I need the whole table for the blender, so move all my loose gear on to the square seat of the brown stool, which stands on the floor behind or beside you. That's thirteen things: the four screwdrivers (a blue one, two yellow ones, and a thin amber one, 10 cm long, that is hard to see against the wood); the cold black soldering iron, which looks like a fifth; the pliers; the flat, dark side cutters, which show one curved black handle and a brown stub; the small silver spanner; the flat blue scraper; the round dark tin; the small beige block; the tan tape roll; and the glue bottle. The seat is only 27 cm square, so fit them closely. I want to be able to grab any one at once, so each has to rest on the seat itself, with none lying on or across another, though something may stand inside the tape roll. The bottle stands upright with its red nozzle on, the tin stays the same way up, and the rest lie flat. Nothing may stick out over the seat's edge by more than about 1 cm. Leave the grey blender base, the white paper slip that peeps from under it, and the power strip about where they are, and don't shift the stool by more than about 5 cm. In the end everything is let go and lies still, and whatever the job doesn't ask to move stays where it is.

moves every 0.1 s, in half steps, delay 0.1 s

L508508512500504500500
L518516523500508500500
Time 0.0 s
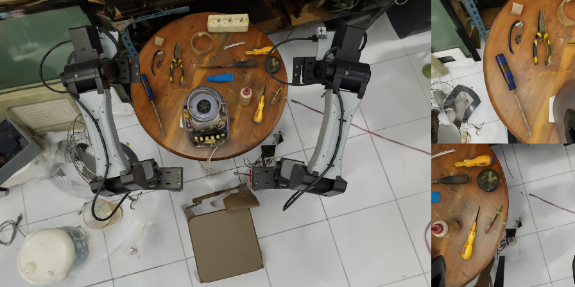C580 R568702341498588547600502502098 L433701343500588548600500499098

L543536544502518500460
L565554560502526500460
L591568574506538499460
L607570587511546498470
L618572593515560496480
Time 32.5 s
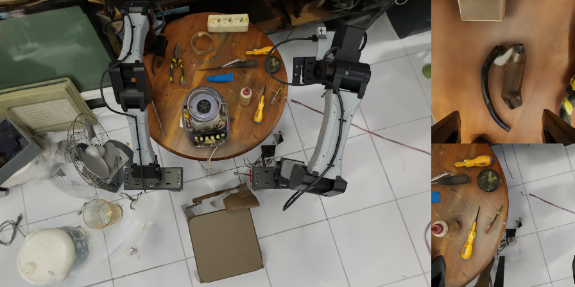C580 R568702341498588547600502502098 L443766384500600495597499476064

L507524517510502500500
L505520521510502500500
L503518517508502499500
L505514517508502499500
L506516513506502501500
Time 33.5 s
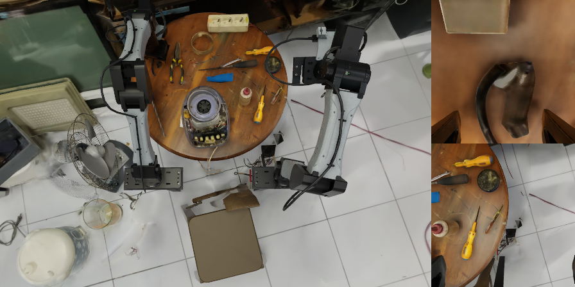C580 R568702341498588547600502502098 L443773384500600498597500476064

L503514509
L503512507
L503512505
L505510505
L503510505
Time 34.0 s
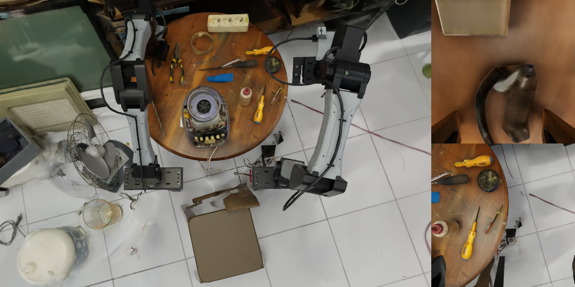C580 R568702341498588547600502502098 L443774385500600498597500476064

L503510505
L504508503
L504508501
L504508499
L504508499
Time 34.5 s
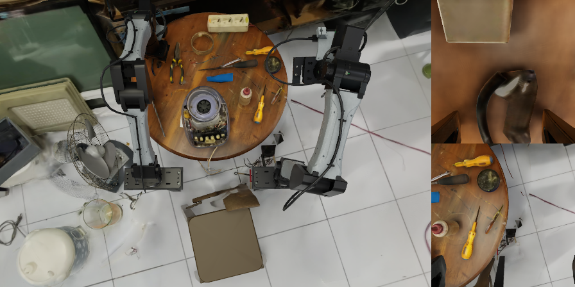C580 R568702341498588547600502502098 L443775386500600500597500476064

L502506498
L500504498
L500504498
L500504498498500500463
L500504498498500500463
L500504498498500500480
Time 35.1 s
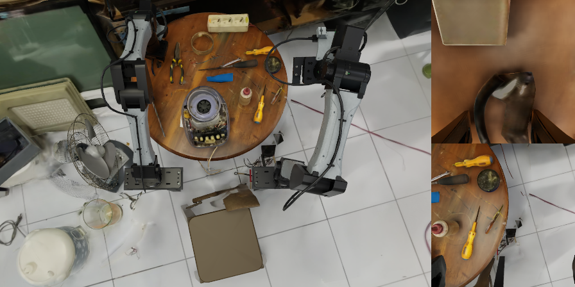C580 R568702341498588547600502502098 L444775386500600500597500476044

L500504498498500500488
L500504498498500500488
L500504498498500500488
L500500498
L498494498
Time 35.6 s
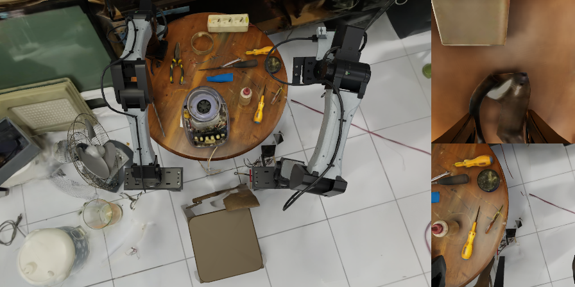C580 R568702341498588547600502502098 L444775386500600499597500476040

L498482500500500500490
L500472500
L500444498504500501490
L501416496508500499490
L503380472512502500490
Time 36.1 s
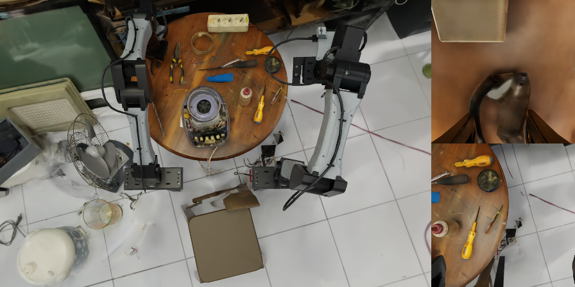C580 R568702341498588547600502502098 L444774385500600497597500476040

L506346450516502499490
L514320415520508499490
L522310392524514500490
L530324379527524498490
L537340376529532499490
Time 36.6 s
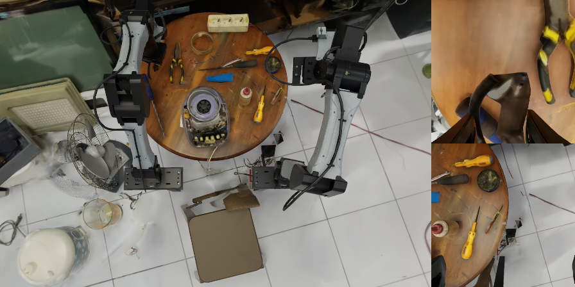C580 R568702341498588547600502502098 L446754371500600501596501472040

L540354381531540499490
L542358381533548499490
L548364382533556499490
L553370377532562501490
L561386368530570501490
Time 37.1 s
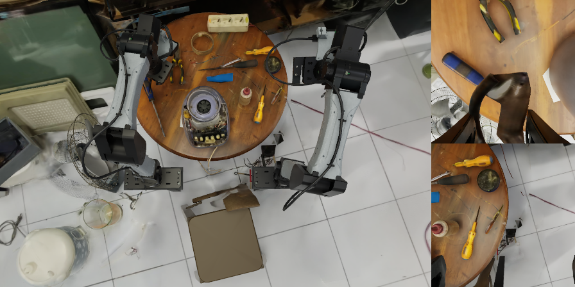C580 R568702341498588547600502502098 L456728348503599517585507448040

L564402363526576502490
L563430352520584501490
L564454348514588502490
L560490346507594505490
L558512347503596507490
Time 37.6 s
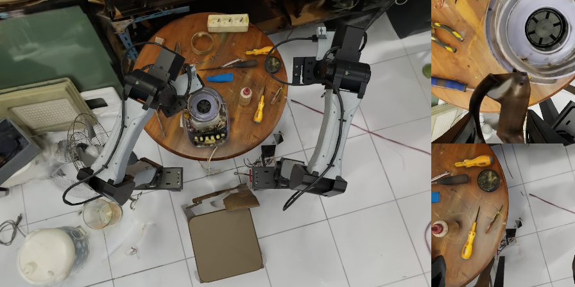C580 R568702341498588547600502502098 L472715320513597522546514412040

L549540354499596508490
L543556361496594510490
L538574370496594510490
L540582379499594508490
L543588390502590502490
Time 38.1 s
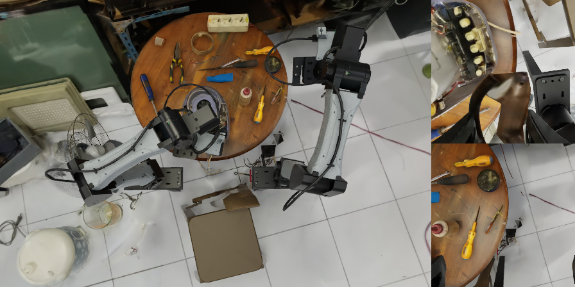C580 R568702341498588547600502502098 L482729289508600504477506403040

L548588394500588498490
L554594397501584496490
L562596399499582492490
L564598393498580488490
L567596390496578485490
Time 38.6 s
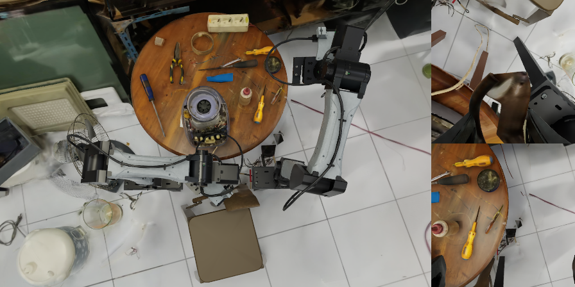C580 R568702341498588547600502502098 L487752266495600501424497435040

L568594384495574483490
L567594379493570483490
L561596376489566480490
L555598375489564482490
L546600380487558482490
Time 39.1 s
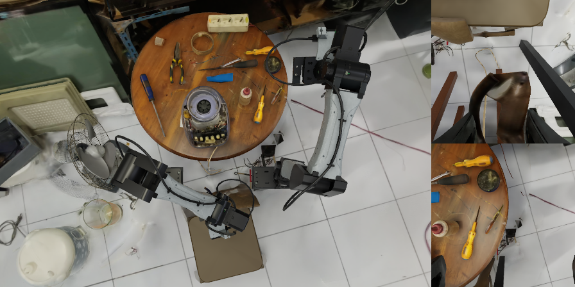C580 R568702341498588547600502502098 L493776243492600504403493479040

L544598384487552482490
L545582402483540481490
L548570417483530481490
L547544439483518481490
L542528452485512483490
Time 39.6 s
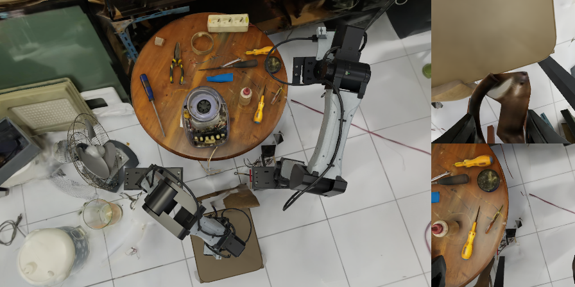C580 R568702341498588547600502502098 L494799229493600506401492507040

L534504465487508484490
L531490473488504486490
L526482476490504488490
L521482481491504490490
L519482483491504492490
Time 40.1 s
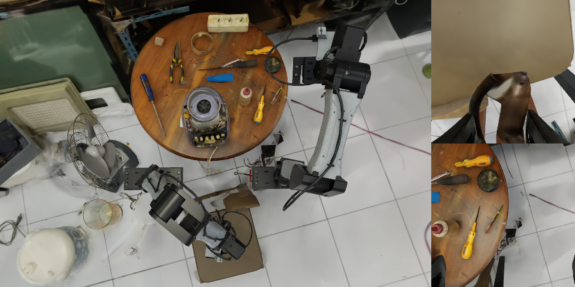C580 R568702341498588547600502502098 L497803225497600503401496510040

L519482485493504493490
L516482487493502493490
L514482486493502493490
L512484488495500495490
L510486491495500495490
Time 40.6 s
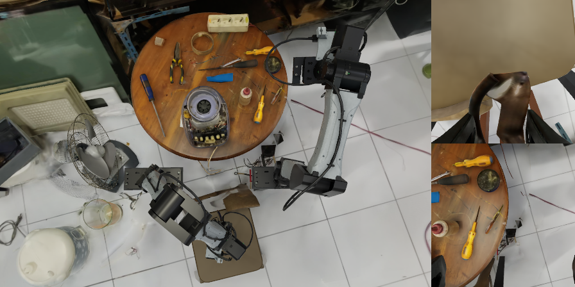C580 R568702341498588547600502502098 L498802224499600501401498511040

L505492495
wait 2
L496502501
L495502503
L498502502
L496502501
L495502503
L495502503
hold
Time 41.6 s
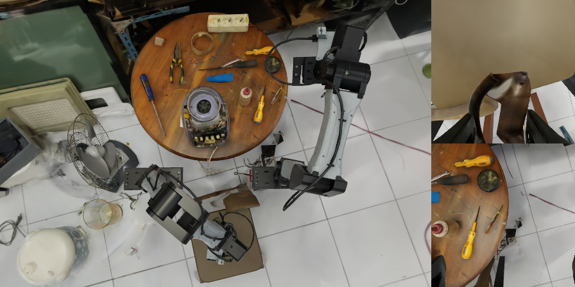C580 R568702341498588547600502502098 L499801223501600500401501512040

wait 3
L502510500
L502520500
L502538500
L498554502
L495582503503498505490
